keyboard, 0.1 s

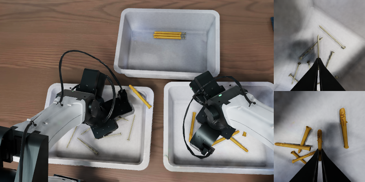R 150 842 233, 8 99 11, -80 0 60, 7. L -164 842 244, 16 98 8, 43 0 -90, 3. Camera 873, -9 92 38, 100 10 0

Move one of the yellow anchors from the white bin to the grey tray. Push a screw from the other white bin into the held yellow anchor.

R> a1 r20 w1 k1 x7 L> d1 r14 w2 x3
